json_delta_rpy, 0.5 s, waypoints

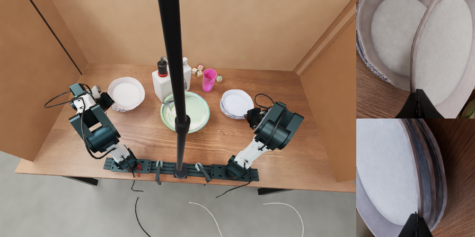R 331 -361 55, 61 32 -73, -66 -30 -69, 3. L 310 398 135, 65 -22 -73, 42 -70 58, 3. Camera -187 6 878, 49 3 -87, 7 -100 1

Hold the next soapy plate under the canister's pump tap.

{"right": {"position": {"x": 0.1, "y": -0.8, "z": -0.7}, "rotation": {"roll": 0.2, "pitch": 0.8, "yaw": -0.6}, "grip": 0.00}, "left": {"position": {"x": 19.7, "y": 22.6, "z": -43.1}, "rotation": {"roll": -16.6, "pitch": 9.0, "yaw": 13.9}, "grip": 0.00}}
